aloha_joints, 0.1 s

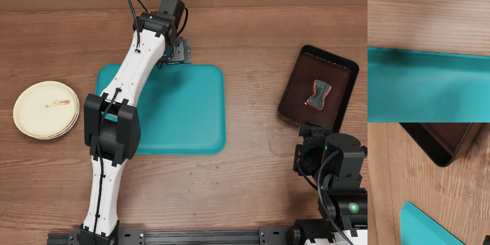R joints 0 36 31 -37 -3 89, 244 -246 170, 76 2 -65, -65 -2 -76, 69. L joints -20 138 128 -65 -4 -22, 508 86 98, 28 -4 -96, 4 -100 6, 90. Camera 27 41 900, 33 0 -94, -2 -100 -1
[-0.342, 2.400, 2.235, -1.133, -0.077, -0.377, 0.96, 0.002, 0.636, 0.541, -0.646, -0.049, 1.561, 0.74]

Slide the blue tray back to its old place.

[-0.332, 2.537, 2.444, -1.229, -0.105, -0.315, 0.96, 0.002, 0.636, 0.541, -0.646, -0.049, 1.561, 0.75]
